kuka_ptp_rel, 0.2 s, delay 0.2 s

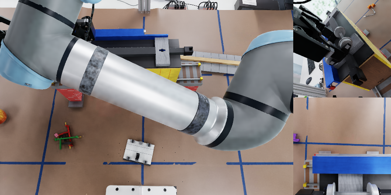R joints 36 -2 63 -113 113 62, 508 181 355, 1 1 -100, 2 -100 -1, 77. L joints -63 -101 -99 -172 -131 34, 528 306 347, 32 -77 -56, -66 24 -71, 36. Camera 188 -17 806, 35 -1 -94, -1 -100 1

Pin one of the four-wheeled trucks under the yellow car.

R: PTP_REL {A1 -0.09, A2 -0.11, A3 0.03, A4 0.11, A5 -0.06, A6 0.08}
R: GRIP(36.0)
L: GRIP(35.5)
